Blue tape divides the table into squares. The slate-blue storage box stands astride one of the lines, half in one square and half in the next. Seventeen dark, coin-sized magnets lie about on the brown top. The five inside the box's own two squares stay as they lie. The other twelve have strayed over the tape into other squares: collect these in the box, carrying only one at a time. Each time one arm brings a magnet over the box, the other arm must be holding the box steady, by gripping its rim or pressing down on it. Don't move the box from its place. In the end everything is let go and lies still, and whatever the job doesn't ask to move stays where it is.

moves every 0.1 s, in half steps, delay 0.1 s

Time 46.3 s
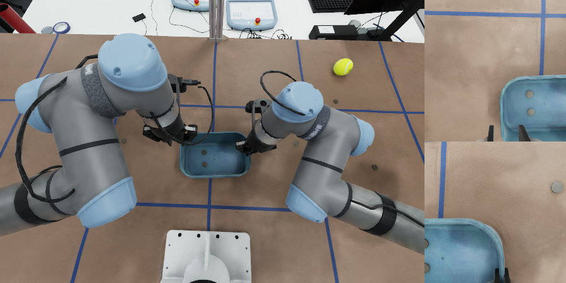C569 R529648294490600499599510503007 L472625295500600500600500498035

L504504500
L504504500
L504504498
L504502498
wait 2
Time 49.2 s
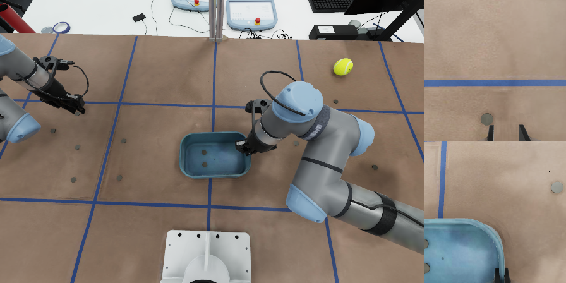C569 R529648294490600499599510503008 L364655340499600499600501495035

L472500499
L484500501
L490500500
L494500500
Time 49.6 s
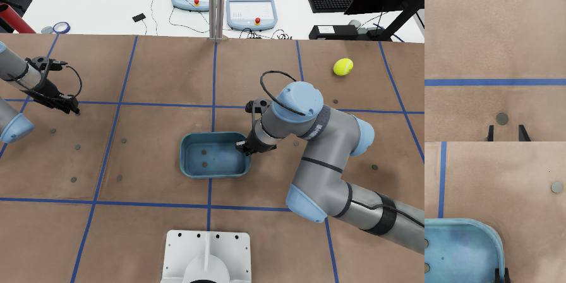C569 R529648294490600499599510503008 L360655340499600499600500495035

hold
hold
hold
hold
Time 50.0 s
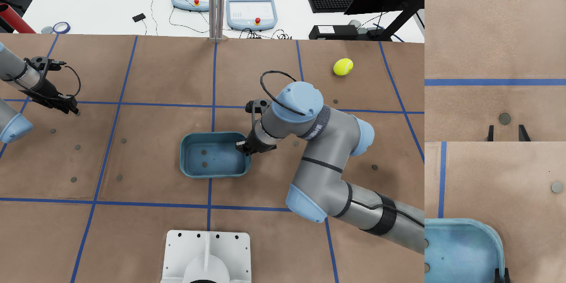C569 R529648294490600499599510503008 L359655340500600499600500495035

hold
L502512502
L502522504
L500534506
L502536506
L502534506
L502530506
